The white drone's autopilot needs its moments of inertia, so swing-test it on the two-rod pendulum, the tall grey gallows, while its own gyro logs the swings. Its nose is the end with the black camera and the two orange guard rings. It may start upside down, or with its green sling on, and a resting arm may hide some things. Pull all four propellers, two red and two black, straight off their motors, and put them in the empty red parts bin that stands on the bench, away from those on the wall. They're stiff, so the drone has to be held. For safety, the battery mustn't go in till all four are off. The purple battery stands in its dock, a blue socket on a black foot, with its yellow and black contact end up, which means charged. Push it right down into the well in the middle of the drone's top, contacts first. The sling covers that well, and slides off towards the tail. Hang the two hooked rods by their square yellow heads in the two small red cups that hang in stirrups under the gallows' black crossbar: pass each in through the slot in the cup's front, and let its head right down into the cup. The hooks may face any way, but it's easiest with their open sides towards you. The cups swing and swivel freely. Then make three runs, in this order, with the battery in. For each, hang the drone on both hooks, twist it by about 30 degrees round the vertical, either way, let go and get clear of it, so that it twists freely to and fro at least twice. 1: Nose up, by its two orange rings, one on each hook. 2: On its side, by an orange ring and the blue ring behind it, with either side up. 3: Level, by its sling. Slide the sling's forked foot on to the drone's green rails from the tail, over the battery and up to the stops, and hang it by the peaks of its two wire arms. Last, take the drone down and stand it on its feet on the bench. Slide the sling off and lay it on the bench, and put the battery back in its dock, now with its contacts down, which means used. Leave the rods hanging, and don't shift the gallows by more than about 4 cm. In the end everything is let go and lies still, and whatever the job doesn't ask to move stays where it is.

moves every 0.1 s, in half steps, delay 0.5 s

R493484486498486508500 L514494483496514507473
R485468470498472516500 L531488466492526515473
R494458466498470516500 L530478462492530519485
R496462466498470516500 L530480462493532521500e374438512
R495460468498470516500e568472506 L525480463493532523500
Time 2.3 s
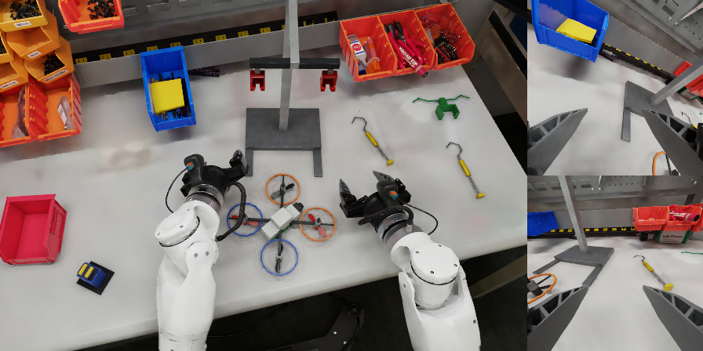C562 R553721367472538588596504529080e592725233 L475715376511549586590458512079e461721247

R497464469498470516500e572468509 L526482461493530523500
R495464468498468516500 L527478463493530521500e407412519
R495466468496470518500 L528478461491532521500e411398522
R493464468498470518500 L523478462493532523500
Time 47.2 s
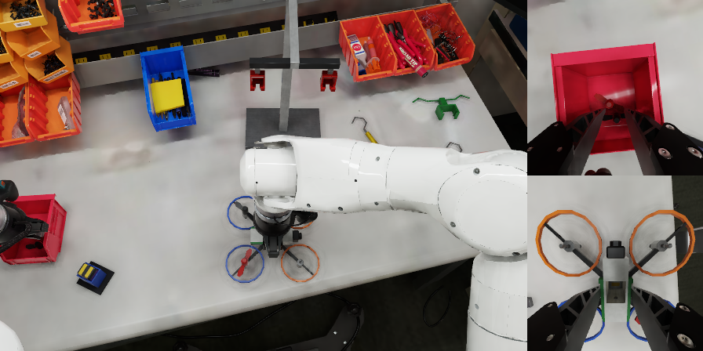C562 R502724330500600499505499400039e566611301 L374724331502598521600499497028e418629255

R503500503 Le508494508
R503500505 L499500498
R503500505 L500502500
hold
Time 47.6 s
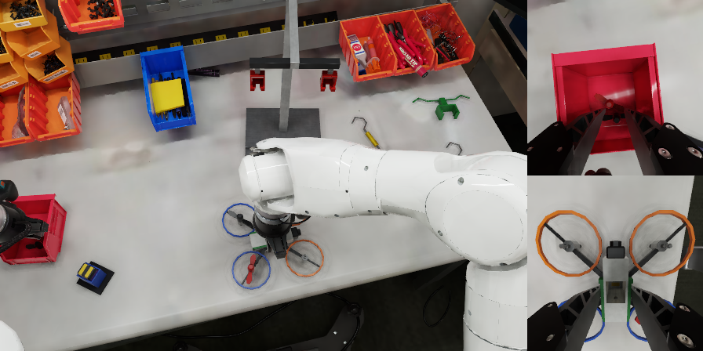C562 R502725330500600499523499403039e562609299 L374724331502598521600499497028e418629255

hold
hold
hold
hold
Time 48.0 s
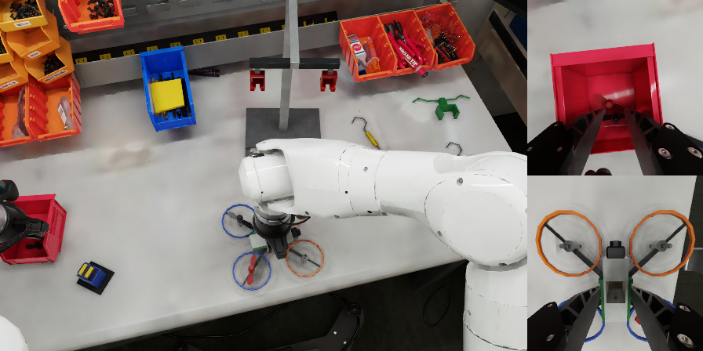C562 R502726330500600499524499403039e562609299 L374724331502598521600499497028e419628256

L499452496
L500406492
L509392496504504501500
L522406495504508499500
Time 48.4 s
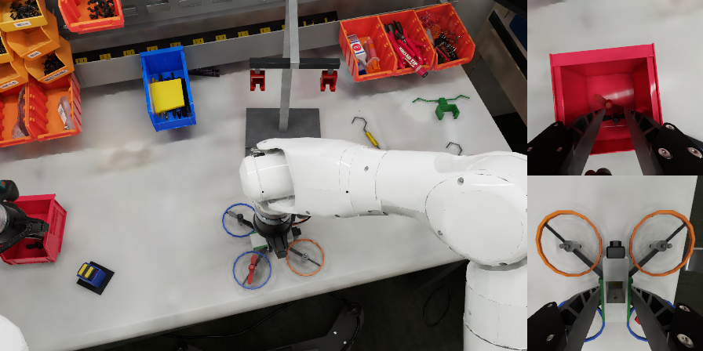C562 R502726330500600499524499403039e562609299 L374724331502598521600499497028e419628256

L547448491507514496500
L564480490510520494500
L569498487508522492500
L568500489510520492500
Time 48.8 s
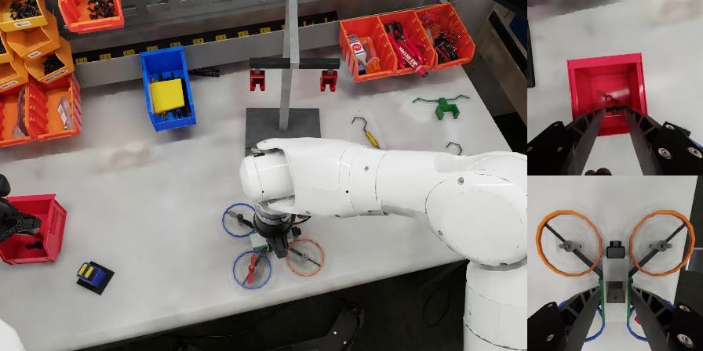C562 R502726330500600499524499403039e562609299 L375716330503598520600498497028e420625255

L571502488510522492500
L577504485510524492500
L575504487510522492500
L577504487511522490500
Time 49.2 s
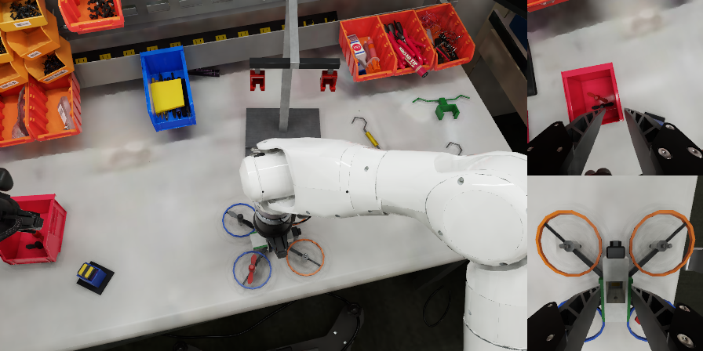C562 R502726330500600499524499403039e562609299 L384704328508597524599496485028e421616245

L575504489510524492500
L575504489510524492500
L575506487508522492500
L575506487508522492500
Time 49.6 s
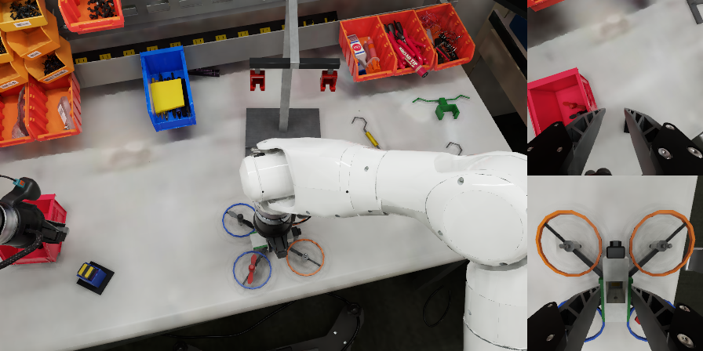C562 R502726330500600499524499403039e562609299 L399705326517594529595492469028e419615236

L575506487510524492500
L573506488510524492500
L575506487510522492500
L575506487510522492500
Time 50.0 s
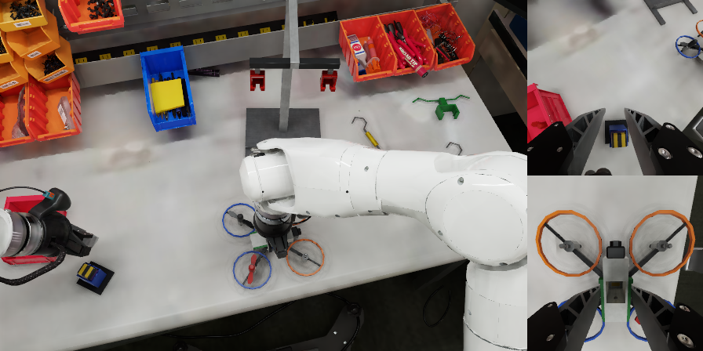C562 R502726330500600499524499403039e562609299 L414707324527591532588490453028e418616228

L575506487508524492500
L575506487508524492500
L545504492505514495500e492516492
L545506492505514495500e490518491
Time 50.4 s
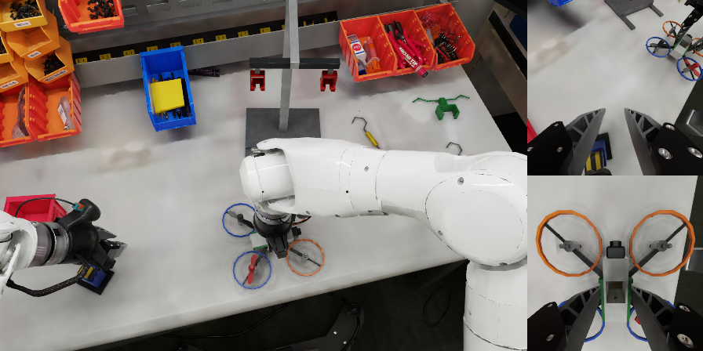C562 R502726330500600499524499403039e562609299 L429708321538587532578489439028e416618224

L561504492510518494500
L577506487510522492500
L547504491505514495500
L545504490505514495500
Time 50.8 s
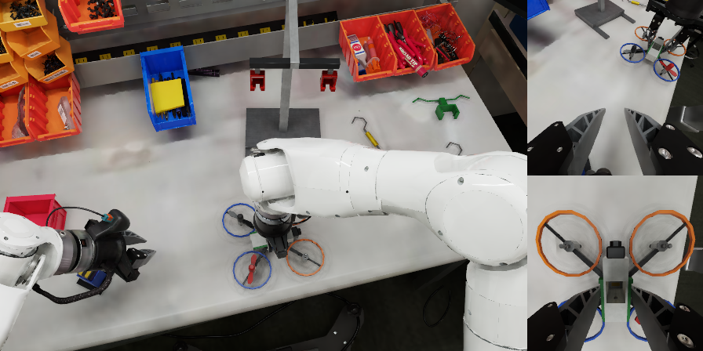C562 R502726330500600499524499403039e562609299 L442710319547583531568489427028e414620222

L562506490508520494500
L575508485508524492500
L545508490505514495500
L545508490505514495500
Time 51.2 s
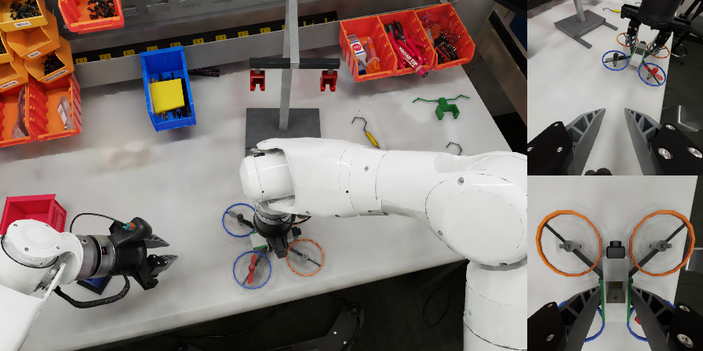C562 R502726330500600499524499403039e562609299 L454710317554579530558491419028e413624221

L562506490508520494500
L569508485506522493500
L544508488503514497500
L535508490503512497500
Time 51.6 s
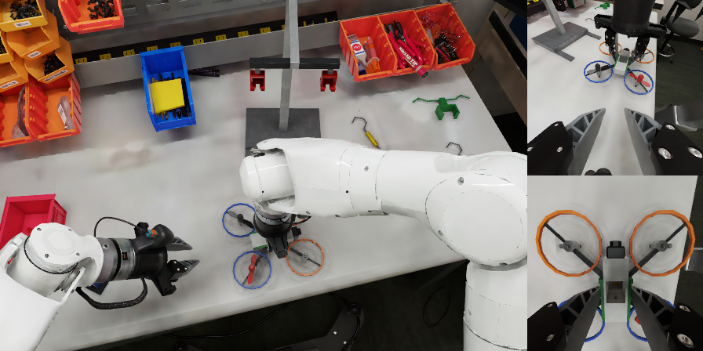C562 R502726330500600499524499403039e562609299 L465711316561575526547493412028e412625223

L537506492505512497500
L535506492505512497500
L529504492502510499500
L522504495502506499500
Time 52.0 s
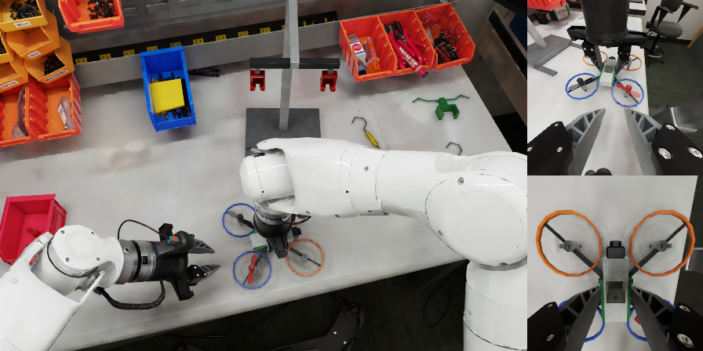C562 R502726330500600499524499403039e562609299 L475712314566571523537496407028e412626226

L519502496502506499500e497508505
L518502494500506498500
L517502496500506498500
L515502495502506499500
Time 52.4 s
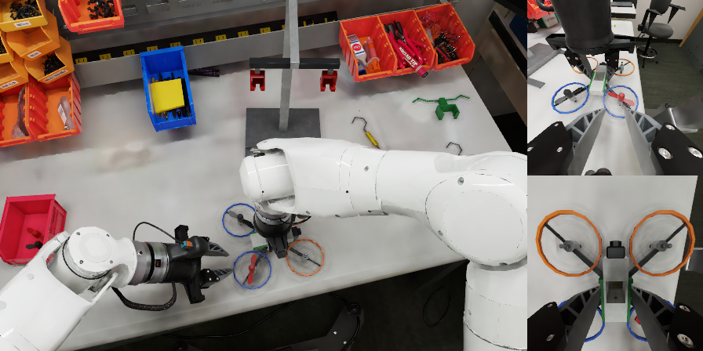C562 R502726330500600499524499403039e562609299 L483713313570569519529498404028e412626229

L515502495
L509502496
L505500497
hold
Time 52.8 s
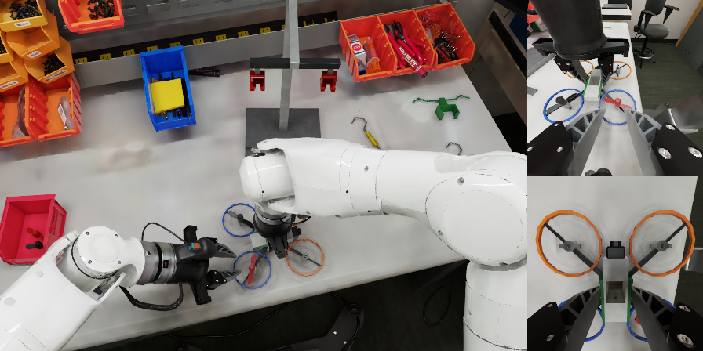C562 R502726330500600499524499403039e562609299 L486714312571568518525499403028e412627231

hold
hold
hold
L508514502
